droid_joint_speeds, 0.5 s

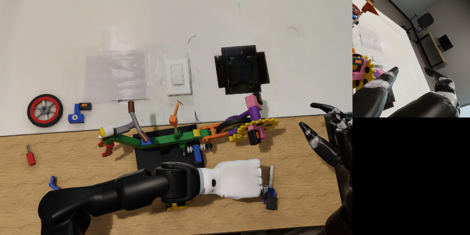R joints -26 -12 -44 -31 -27 -10 44, 410 -273 327, 73 66 -14, 48 -36 80, 39, tips 15 84 171, 14 137 190, 6 91 124, -8 97 116, -31 110 118. L joints -64 12 -64 -1 47 -17 -16, 319 -178 124, 8 -38 -92, -11 -92 38, 30, tips -12 95 163, -12 148 170, -3 110 116, 11 112 111, 35 114 109. Camera 139 15 1118, 35 -4 -94, -12 -99 0

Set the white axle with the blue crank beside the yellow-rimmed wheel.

[0.00, 0.00, 0.00, 0.00, 0.00, 0.00, 0.00, 0.54, 0.000, 0.000, 0.000, 0.000, 0.000, 0.000, 0.000, 0.000, 0.000, 0.000, 0.000, 0.000, 0.000, 0.000, 0.000, -0.20, -0.15, -0.32, 0.27, -0.02, 0.05, 0.22, 0.61, 0.000, 0.000, 0.000, 0.000, 0.000, 0.000, 0.000, 0.000, 0.000, 0.000, 0.000, 0.000, 0.000, 0.000, 0.000]
